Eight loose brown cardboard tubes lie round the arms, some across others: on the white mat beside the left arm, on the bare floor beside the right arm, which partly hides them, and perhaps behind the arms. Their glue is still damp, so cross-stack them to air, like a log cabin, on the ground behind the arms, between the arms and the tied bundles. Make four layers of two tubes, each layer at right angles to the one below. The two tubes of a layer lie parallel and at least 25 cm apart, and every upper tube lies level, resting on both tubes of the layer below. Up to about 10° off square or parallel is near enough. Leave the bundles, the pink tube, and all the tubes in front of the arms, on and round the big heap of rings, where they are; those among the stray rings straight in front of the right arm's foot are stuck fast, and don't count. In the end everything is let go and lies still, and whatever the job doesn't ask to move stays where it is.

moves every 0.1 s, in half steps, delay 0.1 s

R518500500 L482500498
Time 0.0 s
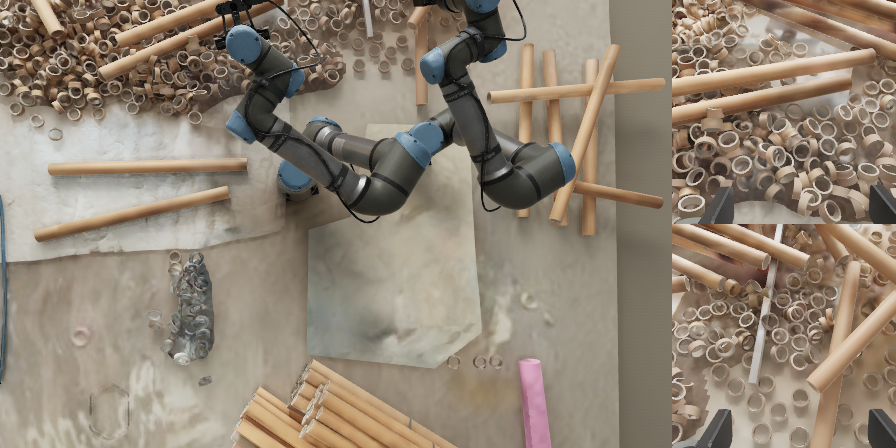C585 R594816434486587548597501526087 L460816400488587547597500524087

R538500502 L464500496
R578506502498502500500 L427508488498496500500
R604510501 L405514482498492500500
R633518494496506500500 L381530467496484500500
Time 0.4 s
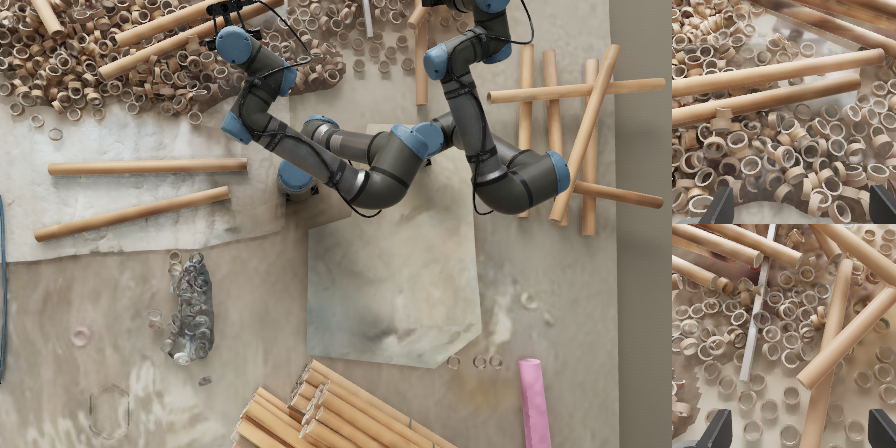C585 R606816434487587547597501525087 L450817398488588546596500527087

R644524489494508497500 L372538458494478497500
R649534480490512497500 L371552444490470497500
R650536474488512497500 L374558436488464495500
R646538465488516499500 L383564425488458495500
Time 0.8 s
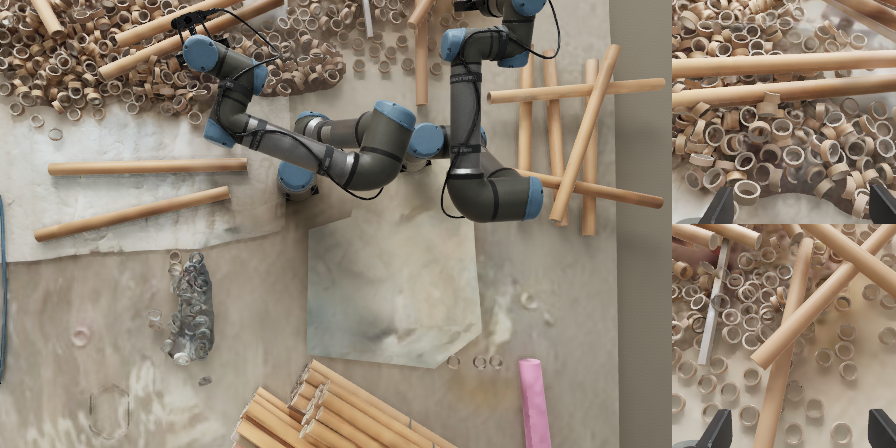C585 R635823430491590542598501518087 L424826387481591538589500545087

R647540463486516499500 L386566420487454493500
R641544457484518498500 L394568414487452491500
R640546452484518498500 L399570411487450489500
R636548446484520498500 L405572406489448487500
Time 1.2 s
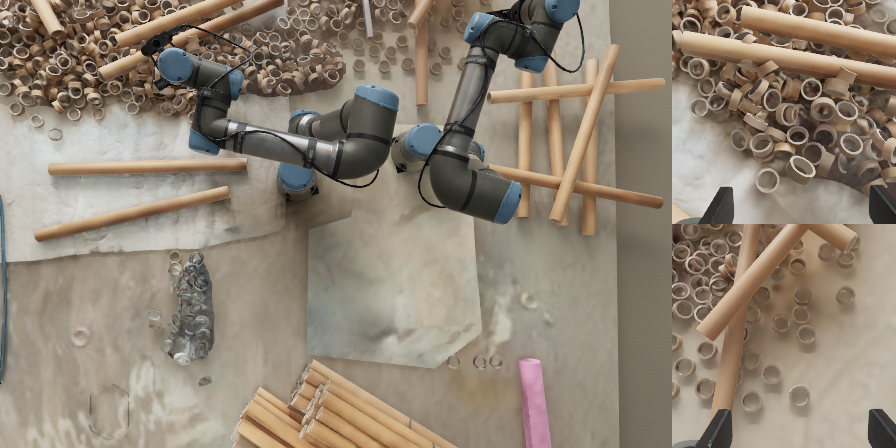C585 R657829423496593535600501508087 L407837374477594526574500567087

R637548444484520498500 L408572402487446487500
R635550440482520498500 L414572398490446485500
R634550436482522500500 L416574397490446485500
R630552431482522500500 L421572393494448485500
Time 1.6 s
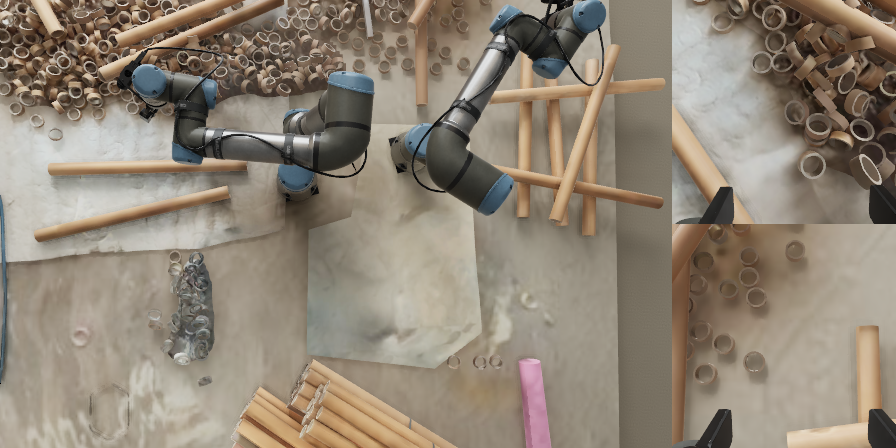C585 R682839412501597525600500495087 L392850356480597512548499588087

R630552429482522502500 L423574391494448485500
R627554425484520502500 L427570390496450485500
R627554423484520502500 L429572388496450485500
R621556420484518502500 L434572386497454486500
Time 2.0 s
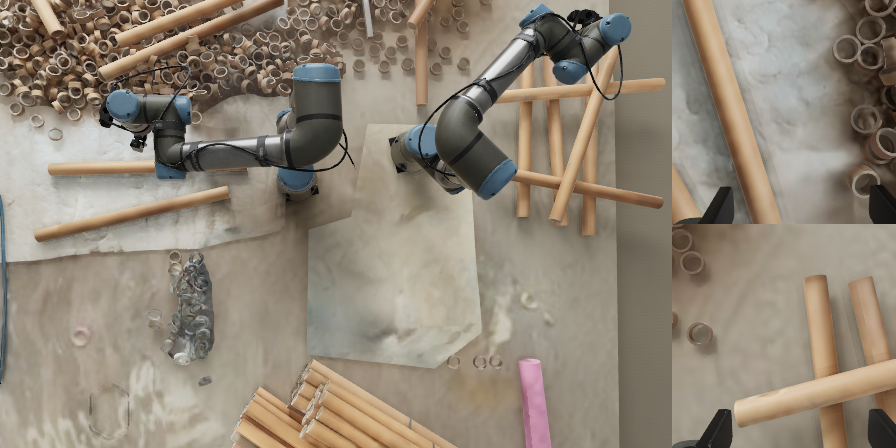C585 R705848399502599515598501482087 L378863337487599503518500598087

R621556420484518502500 L436574385497456486500
R619558416488516503500 L438574385499462488500
R618558414488516503500 L440574385499464488500
R616558412490512503500 L442576383501470490500
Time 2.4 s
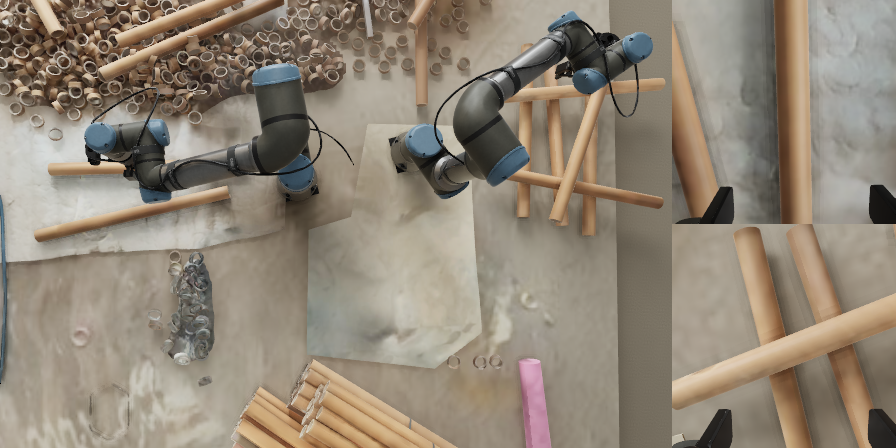C585 R729860382501600505596500471087 L366879313496600500490500600087

R614558412490512503500 L444576381501472492500
R610562409494508501500 L448576382501480494500
R608562411494506501500 L450574382500484496500
R595556418 L457566395500490496500
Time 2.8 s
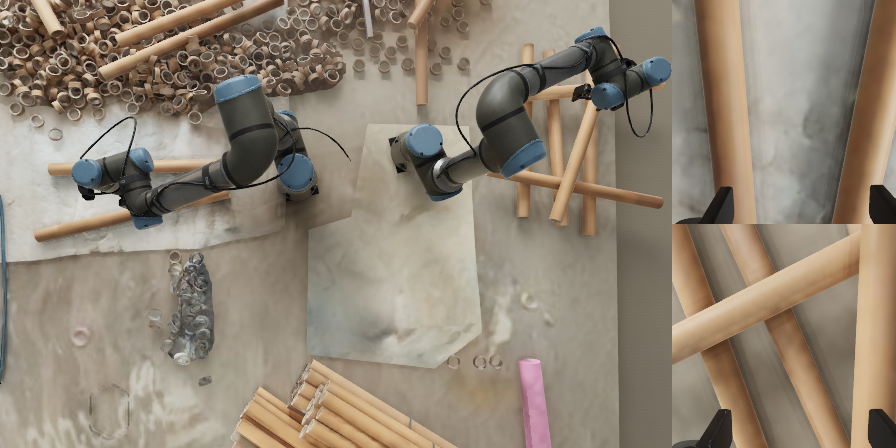C585 R748871366500600500594500466087 L357892293500600500477500597087

R582550428 L464560408
R558536448 L474542437
R542526460 L481532452
R522512480 L490514477
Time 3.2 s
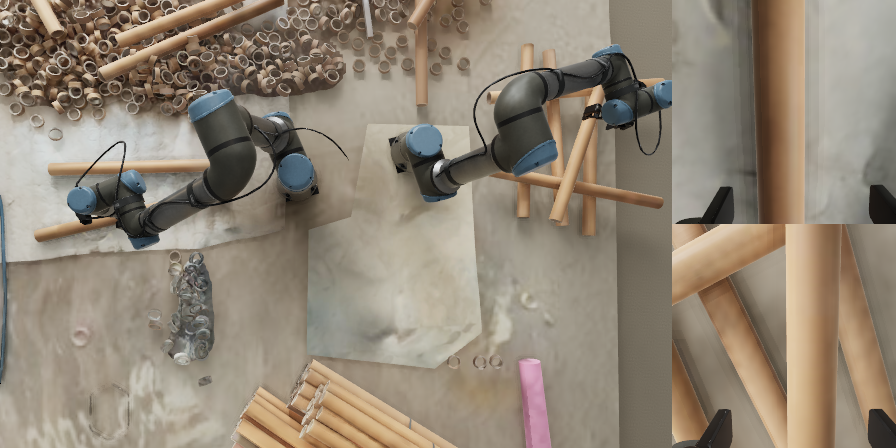C585 R758877358500600500594500466087 L353899282500600500476500597087

R509506491 L495506487
hold
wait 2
R497506488
R493512473
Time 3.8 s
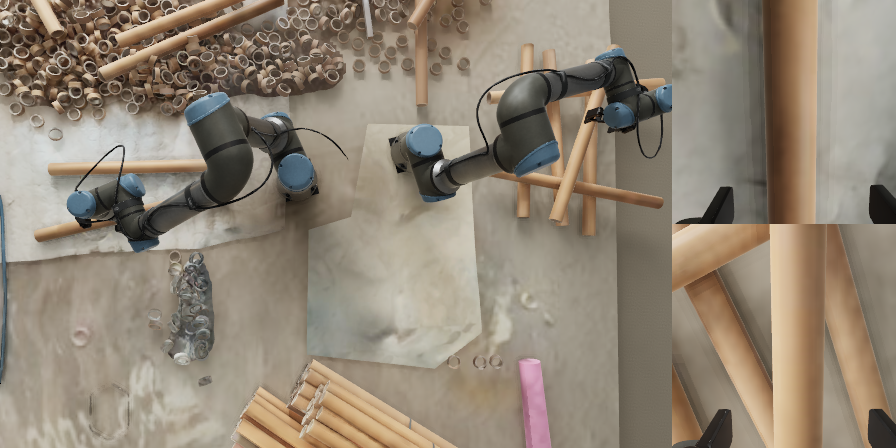C585 R759877356500600500594500466087 L352900281500600500476500597087

R490538463
R490556465
R492566477
R496558485
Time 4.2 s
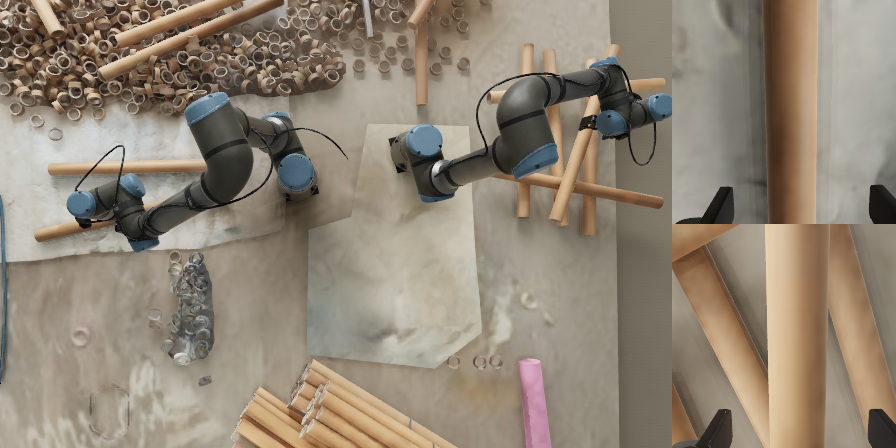C585 R757886351500600500594500466087 L352900281500600500476500597087

R499544494
R498534496
R498522498500500500460
R500512498500500500460
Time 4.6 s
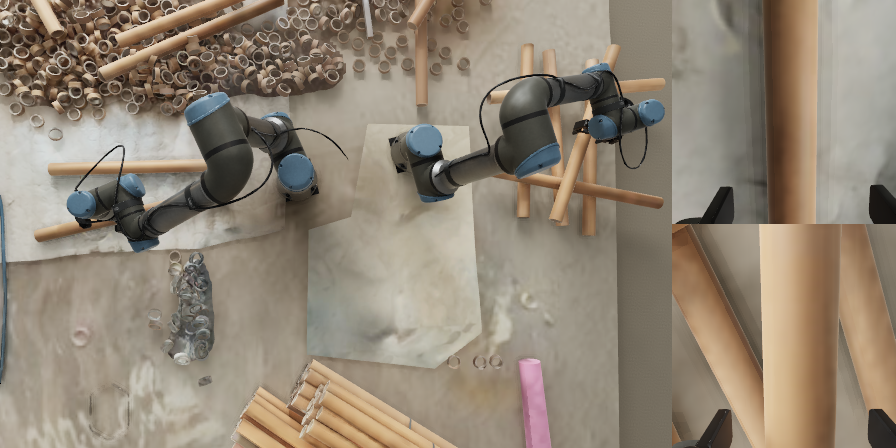C585 R757892350500600500594500466086 L352900281500600500476500597087

R500506500500500500460
R500504500500500500460
R500502500500500500460
R498502500500500500460
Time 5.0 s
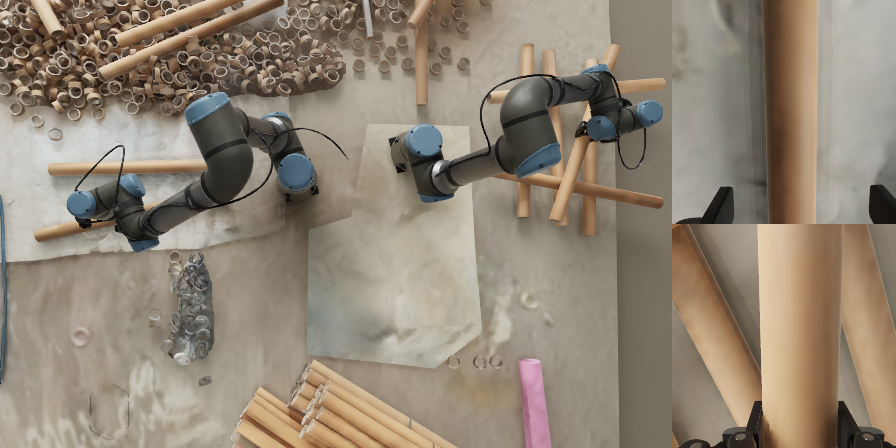C585 R757893350500600500594500466046 L352900281500600500476500597087

R498502500500500502460
R498502500500500502460
hold
hold
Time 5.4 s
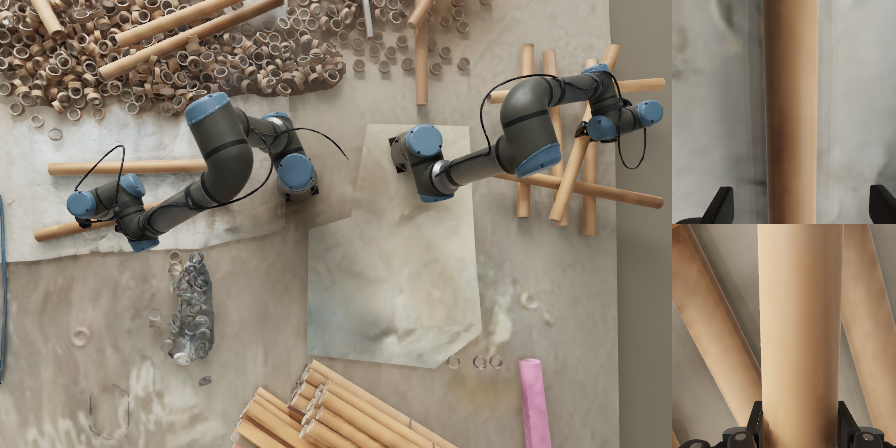C585 R757893350500600500594500466046 L352900281500600500476500597087

hold
R500482500
R500462500
R482434476
R463420454
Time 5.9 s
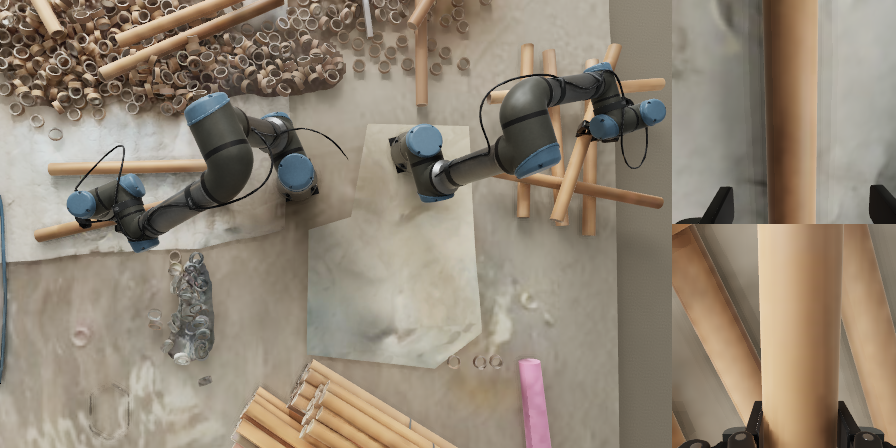C585 R756888350499600500594501466046 L352900281500600500476500597087

R430430416500502498490
R414448398
R402468381500506498490
R406472379500506498490
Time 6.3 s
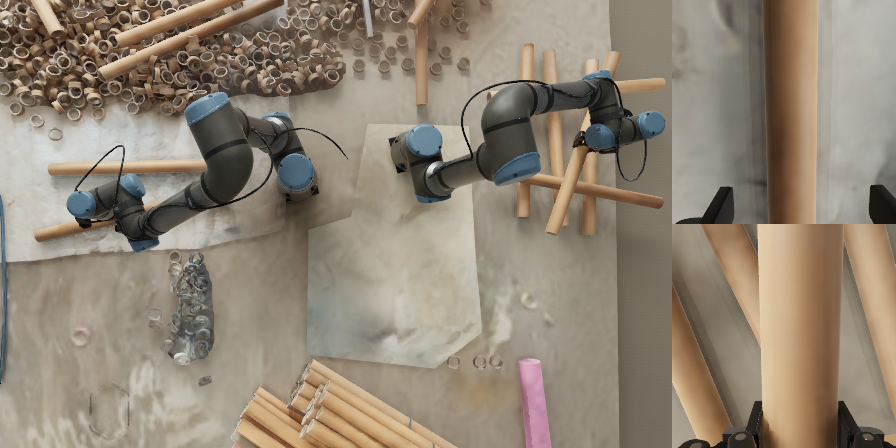C585 R740877330500600500593500464046 L352900281500600500476500597087

R407482375500510500490
R409484374500508500490
R409488372500512500490
R411490372500512498490
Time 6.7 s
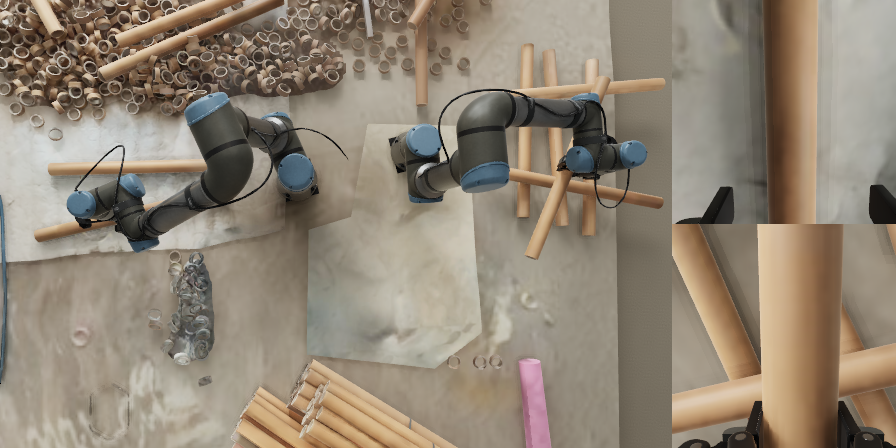C585 R723875307499600500591501458046 L352900281500600500476500597087

R411492372500514498490
R411494370500514500490
R413494370500514500490
R413496368500514500490
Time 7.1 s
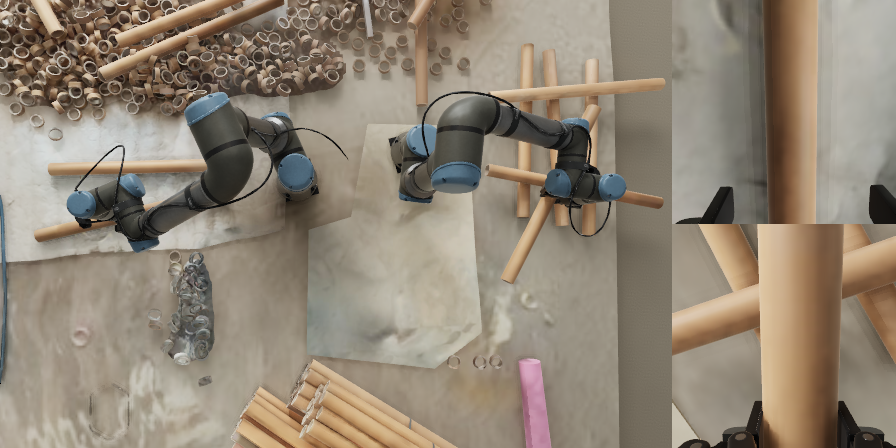C585 R710874287499600501587501451046 L352900281500600500476500597087

R413498370498514498490
R415500368498516498490
R415502370498516500490
R413502368500514500490
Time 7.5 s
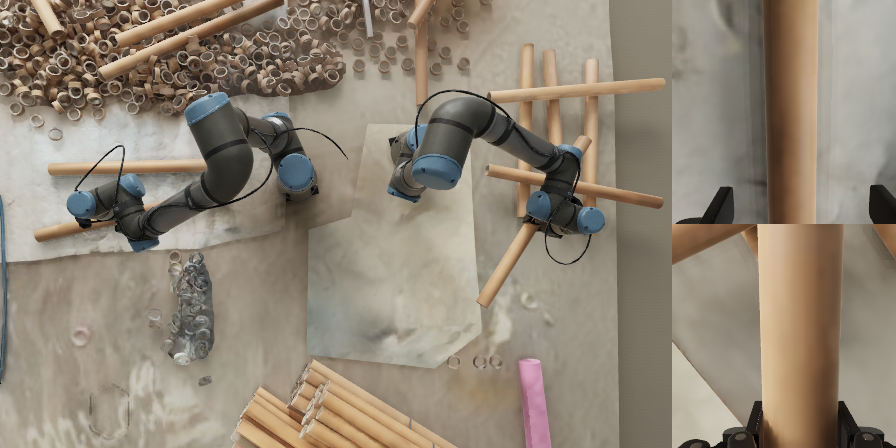C585 R694874264500600500582500443046 L352900281500600500476500597087

R413506368500512500490
R413508368500512500490
R413512372500512500490
R413514372500512500490
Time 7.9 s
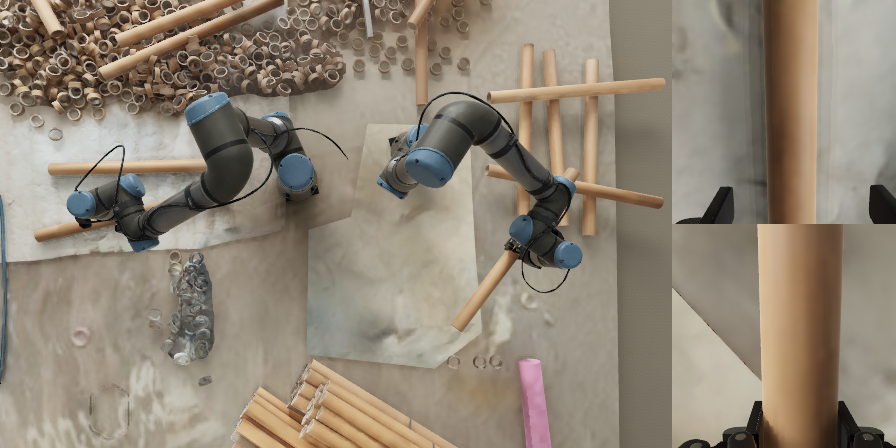C585 R678876240499600500578501437046 L352900281500600500476500597087

R411520372500510498490
R411524372498510498490
R409530376498508500490
R410534378498508500490
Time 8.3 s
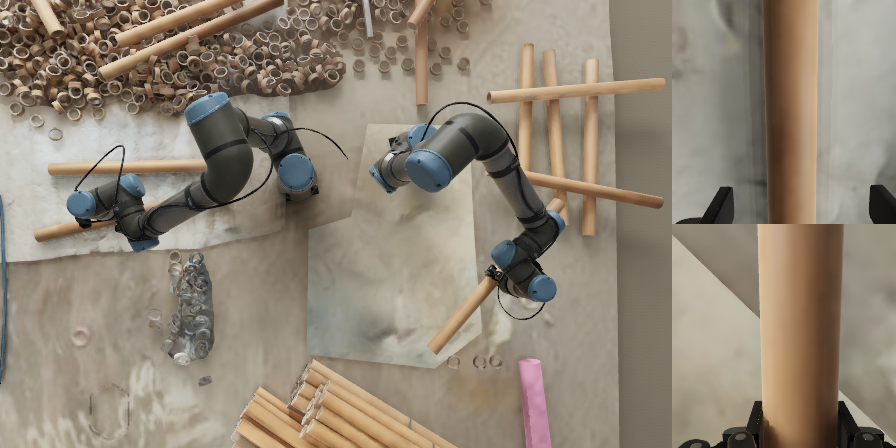C585 R660881215500600500573500432046 L352900281500600500476500597087

R410544380500506500490
R410552382500506500490
R415568392
R418580397500504500490
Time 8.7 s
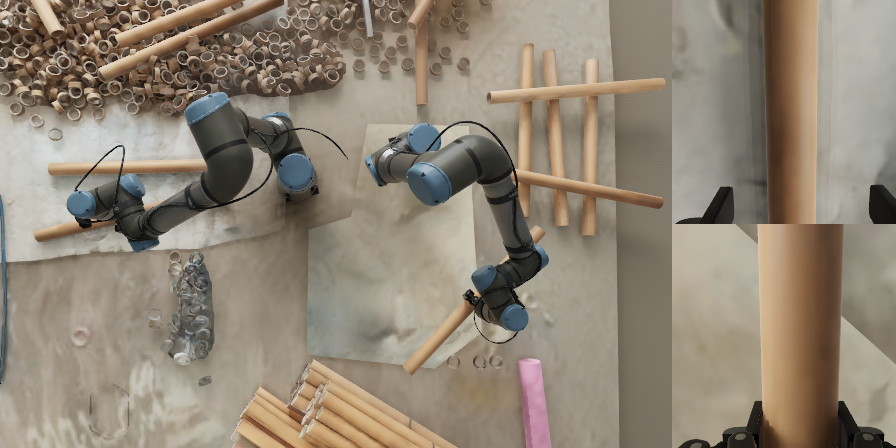C585 R646890197500600500571501429046 L352900281500600500476500597087

R436590423
R452590441
R477576471
R488562485
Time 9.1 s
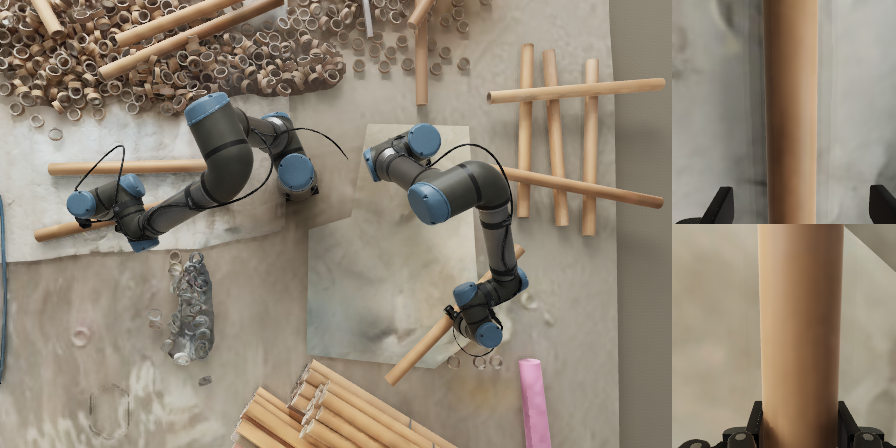C585 R636906185500600501570501429046 L352900281500600500476500597087

R498530496
R498512498
hold
hold
